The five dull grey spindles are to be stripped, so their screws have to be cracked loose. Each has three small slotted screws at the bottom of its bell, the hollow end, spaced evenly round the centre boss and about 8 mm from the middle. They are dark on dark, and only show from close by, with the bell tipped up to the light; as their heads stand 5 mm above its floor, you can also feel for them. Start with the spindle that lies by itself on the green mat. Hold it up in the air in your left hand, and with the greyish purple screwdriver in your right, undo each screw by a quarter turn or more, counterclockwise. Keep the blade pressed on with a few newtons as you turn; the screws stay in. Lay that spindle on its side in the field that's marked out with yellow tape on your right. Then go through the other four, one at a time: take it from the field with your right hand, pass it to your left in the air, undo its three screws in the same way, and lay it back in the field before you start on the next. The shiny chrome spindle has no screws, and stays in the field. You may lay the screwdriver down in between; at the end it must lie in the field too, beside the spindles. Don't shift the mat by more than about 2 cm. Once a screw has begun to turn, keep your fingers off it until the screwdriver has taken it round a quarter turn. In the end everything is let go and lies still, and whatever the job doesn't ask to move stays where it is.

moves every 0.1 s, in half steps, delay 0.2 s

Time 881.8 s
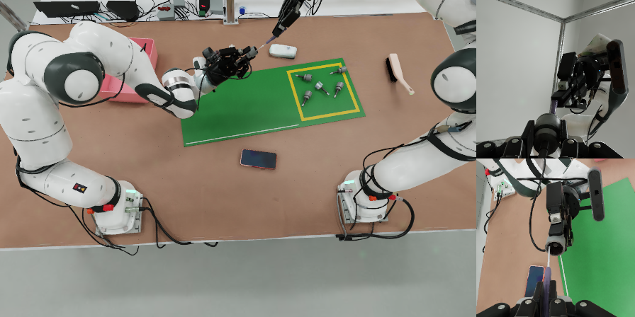C572 R533650404453579461498543590010e623592327 L516663400582445516443419511029e400610339

R498504502
R498504502
R498506502
R496506502
R496504502
R496504502
R496504502
R496504500
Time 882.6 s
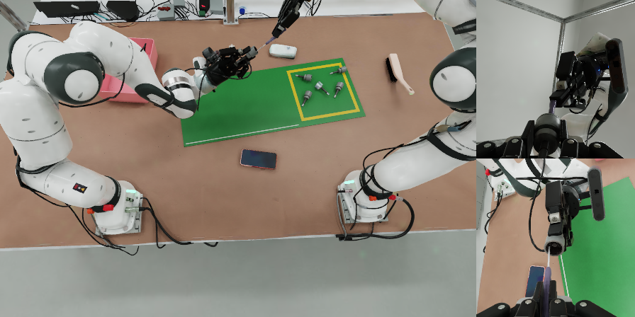C572 R533650404453579461498543590010e623592327 L516663400582445516443419511029e400610339

R494504500
R494504500
R494504502
R496502502
R496502502
R496502502
R496502502
R496502502
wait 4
R496504500
R496504500
R496506498
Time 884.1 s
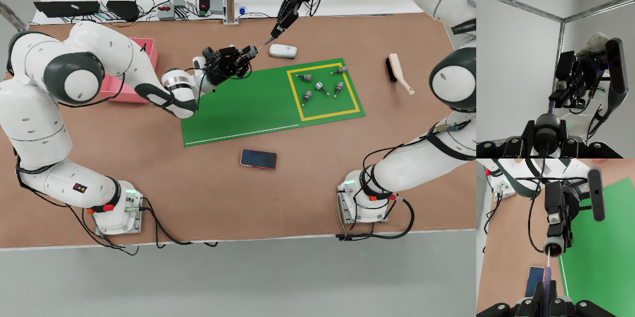C572 R532651404453579461498543590010e623592327 L516662400582445516443419511029e400609339

R496506498
R496506498
R494506498
R494506498
R494506498
R496506498
R496504498
R496502498 L502496500
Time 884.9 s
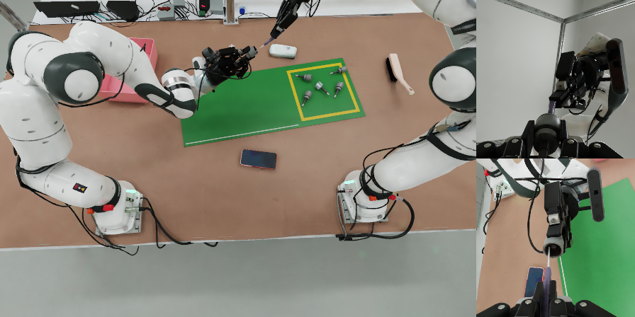C572 R532651404453579461498543590010e623592327 L515663400582445516443419511029e400610339

R496502498 L502496500
R496502498 L502496500
L502496500
L502496500
R496502498508494502491 L504496500490508498490
R496500498514490503491 L504498500480516495490
R496500498518488505491 L504498500470522493490
R498500494522486503491 L506498498464526491490
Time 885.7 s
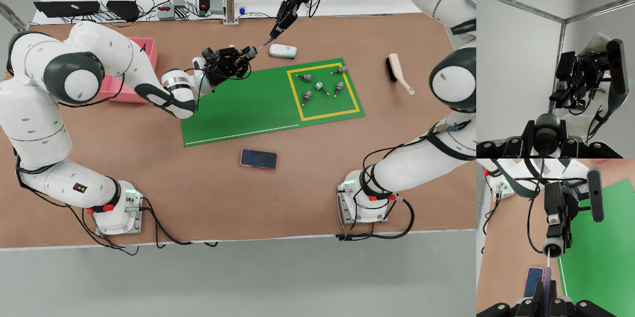C572 R532652404453579462497542591010e623592327 L515663400582445516443419513029e400610339

R500500492524484503491 L508500496462526490490
R502502490526484501491 L510500494462528490490
R502504490526484501491 L512502495462528490490
R504506490526484501491 L512504495462528490490
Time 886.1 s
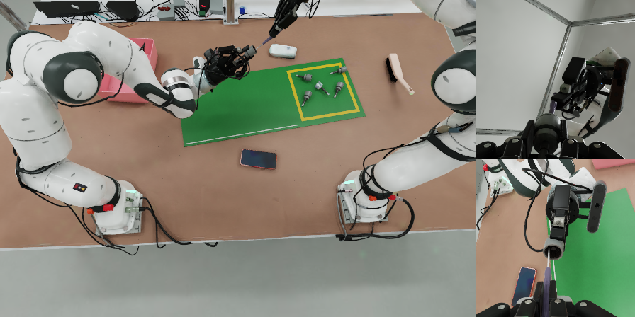C572 R530651405452581466489533594010e623591325 L515663401582445516443426535029e399610339

R504506490526484501491 L512504495462528490490
R506506490526484501491 L514504495462528490490
R506506490526484501491 L514504495462528490490
R506506492526484501491 L514504495460530490490
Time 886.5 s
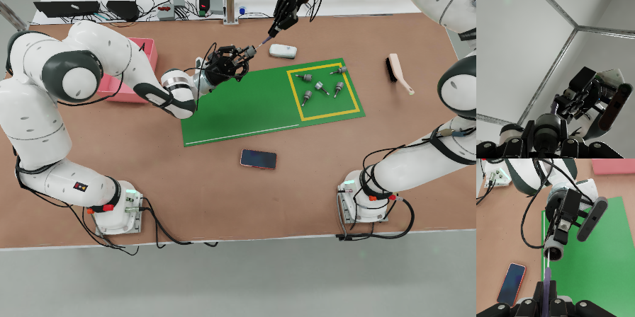C572 R530650404452583471483524596010e624590322 L515663400581444516445435552029e399610340

R506508492524484501491 L514504497460530490490
R506508492524484501491 L514504497462528492490
R508508492526484499491 L514504497462528492490
R508506490526484499491 L514504497462528490490
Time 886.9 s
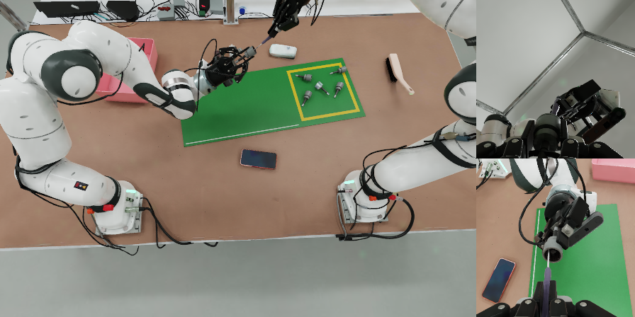C572 R530650404452584477475512596010e625589318 L515663400581444517451451572029e398610341

R508506490526484499491 L514502495462528490490
R508506490524484501491 L514502495462528490490
R508506490524484501491 L514502495460530490490
R508508490524484501491 L514502495460530490490
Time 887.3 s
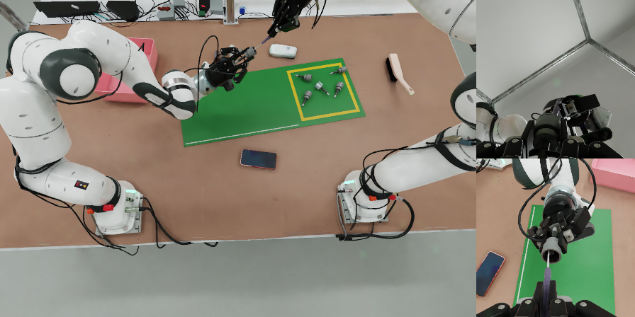C572 R530650404451586482469502595010e626588314 L515664400581444517458465584029e397611341

R508508490526484499491 L514502495460530490490
R508506488526484499491 L514502495462528490490
R508506488524484499491 L514502493462528490490
R508506488524482499491 L514500493462528490490
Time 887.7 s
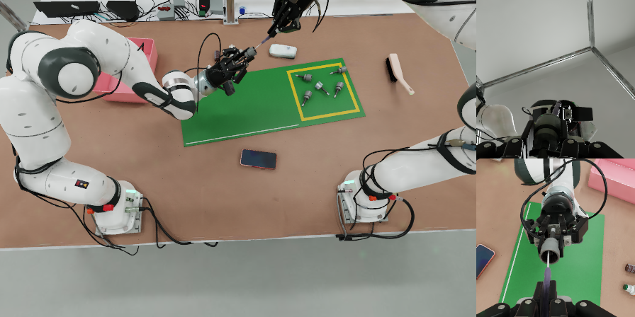C572 R529650404450586488463491593010e628587311 L515664400581444517469484594029e396611342

R508508488518486499491 L512500495472522493490
R508508488512490497491 L512500495482514495490
R506508490508494496491 L510500496490508496490
R506508490506496496491 L510500496494506498490
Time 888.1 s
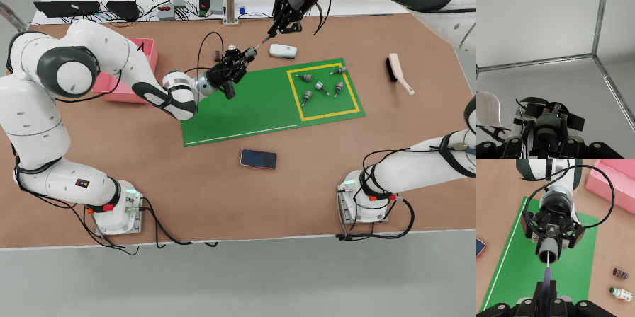C572 R530649404449586493458482589010e629586307 L516664399581444517479499598029e396611343

R506508492504496496491 L510500498496506498490
R506508492504496496491 L510500498496506498490
R506508492504496496491 L510500496496504498490
R506508492504496496491 L510500498496504498490
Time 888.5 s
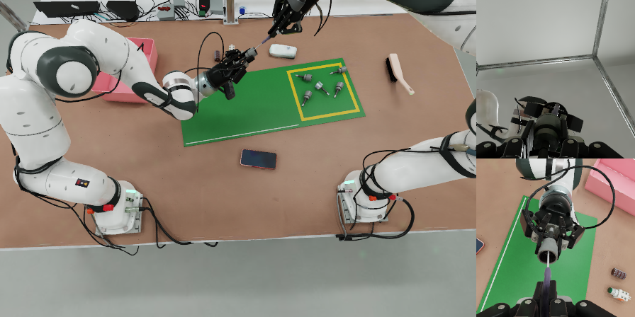C572 R530649403449586494458481589010e629586306 L516664399581444517480501598029e396611343

R510506492504496496491 L510500498496504498490
R514502493504496496491 L510498498496504498490
R520498495504496496491 L510498498496504498490
R528492495504496496491 L510498498496504498490
R534490497504496496491 L510500498496504498490
R540486500502496496491 L508500498496504498490
R544484502502496496491 L508502500
R546484504502496496491 L504504502
R544484506 L500506504
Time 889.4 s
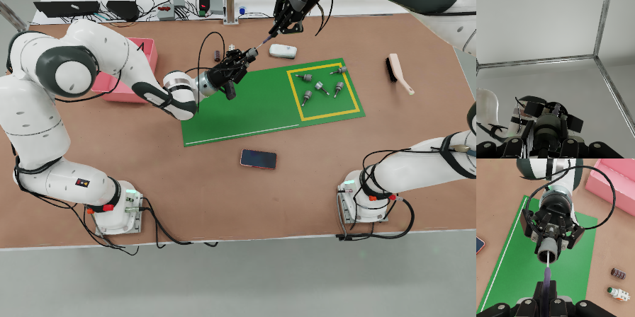C572 R531649403449586494458481588010e630586306 L517663398581444517481502598029e395612343

R542484506 L496508504
R540486506 L494510504
R540486506 L492510504
R540486508 L490508506
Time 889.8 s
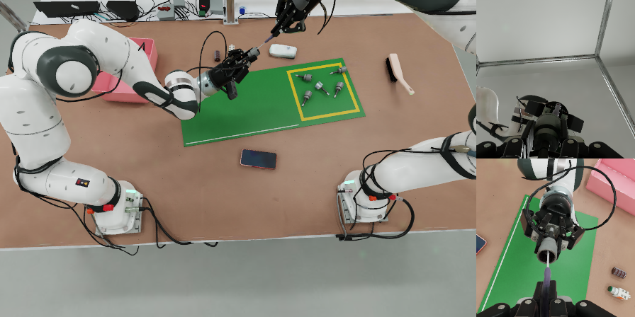C572 R532648403449586494457481588010e630586305 L518663398581443516482502598029e396612343

R540486510 L490506506
R539482516490506494491 L488502509512490502490
R537478520478514491491 L486498509524482505490
R531478515476514491491 L488494507524482505490
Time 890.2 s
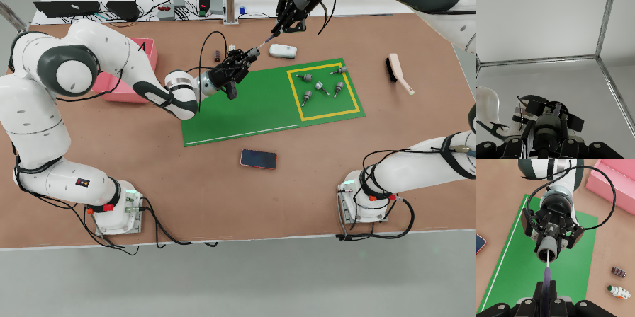C572 R533648404449586494458481589010e630586306 L518664398581444516482502598029e395612344

R521480519468518489491 L490490506530478505490
R513486523462522488491 L490486506538474506490
R513490521457526486491 L492486504544468508490
R515492523455528486491 L494486502548466508490
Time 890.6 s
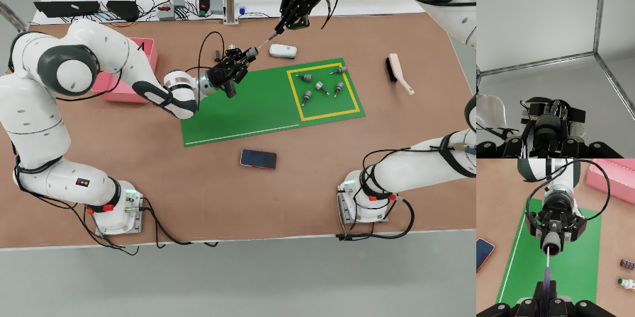C572 R535647404450586489465492593010e629587309 L516664400581444516474491596029e395613344

R513496519452530488491 L496488500550466510490
R511496514450530488491 L498486498550464510490
R510492510450530490491 L500486496538474508490
R512488510450530490491 L500484498524484505490
